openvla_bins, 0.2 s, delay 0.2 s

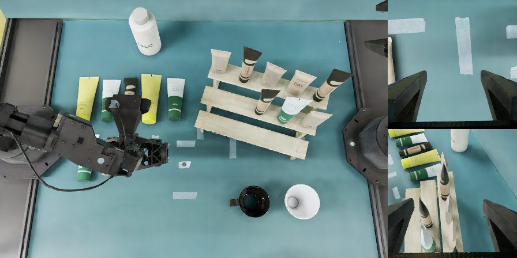R 268 -149 423, -78 -19 60, 41 -88 24, 62. L -126 48 705, 6 -3 100, 100 4 -6, 50. Camera 778, -3 -27 -96

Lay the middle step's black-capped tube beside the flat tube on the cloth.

128 128 128 128 128 128 255 144 126 123 145 131 128 188
